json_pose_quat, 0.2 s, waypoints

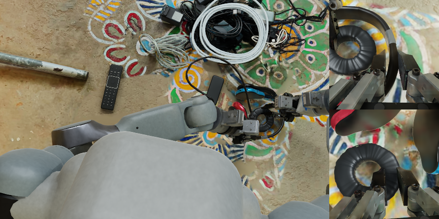R 356 -277 19, -12 63 -77, 98 17 -1, 15. L 265 -268 47, 0 -70 -71, -99 -9 9, 14. Camera 73 -3 1373, 16 3 -99, 20 -98 0
{"right": {"position": [0.356, -0.277, 0.019], "rotation": [0.262, -0.605, -0.720, -0.216], "gripper": 0.015}, "left": {"position": [0.265, -0.268, 0.047], "rotation": [0.284, 0.694, -0.612, 0.250], "gripper": 0.014}}

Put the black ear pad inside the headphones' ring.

{"right": {"position": [0.341, -0.269, 0.018], "rotation": [0.264, -0.604, -0.720, -0.217], "gripper": 0.011}, "left": {"position": [0.261, -0.268, 0.047], "rotation": [0.286, 0.695, -0.610, 0.250], "gripper": 0.007}}
